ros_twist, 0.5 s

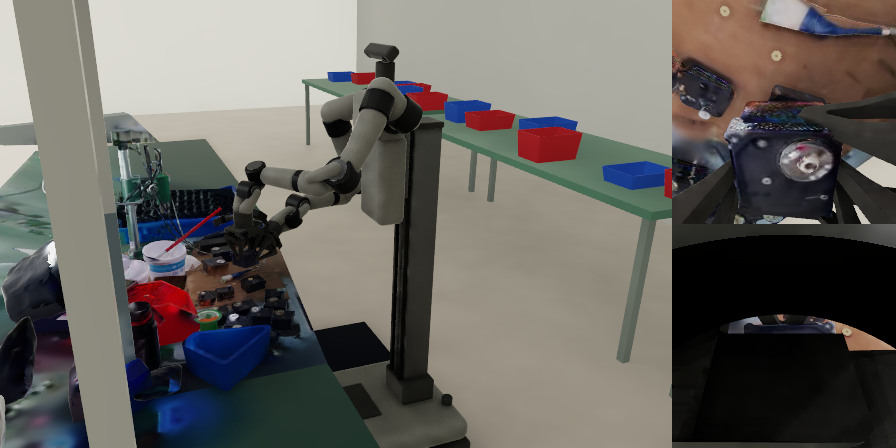R 488 59 99, 74 52 -42, 57 -82 -1, 58. L 503 70 113, 0 1 -100, -82 -58 0, 55. Base. Camera 816 1724 814, -32 -88 -34, -94 34 0

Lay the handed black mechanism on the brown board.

right_twist: {linear: {x: 0.000, y: 0.000, z: -0.001}, angular: {x: 0.00, y: 0.01, z: 0.00}}
right_gripper: {position: 0.018}
left_twist: {linear: {x: 0.000, y: 0.000, z: 0.000}, angular: {x: 0.00, y: 0.00, z: 0.00}}
left_gripper: {position: 0.070}
cmd_vel: {linear: {x: 0.000, y: 0.000}, angular: {z: 0.000}}
